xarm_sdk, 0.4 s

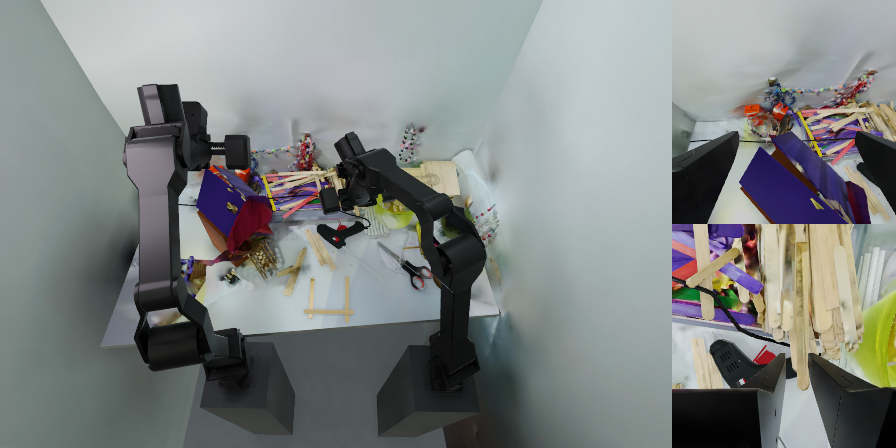R 401 -30 102, 33 9 -94, 27 -96 0, 17. L 351 270 339, 75 -2 -66, -1 -100 2, 86. Camera -178 23 863, 56 -1 -83, 1 -100 2
right.set_servo_cartesian([401.3, -30.2, 102.4, 179.8, -19.8, 15.9])
right.set_gripper_position(164)
left.set_servo_cartesian([350.8, 269.7, 338.8, 178.0, -48.7, 0.9])
left.set_gripper_position(850)

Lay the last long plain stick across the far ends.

right.set_servo_cartesian([394.3, -35.5, 103.2, 179.7, -19.7, 15.9])
right.set_gripper_position(171)
left.set_servo_cartesian([350.7, 269.9, 338.8, 178.0, -48.7, 1.1])
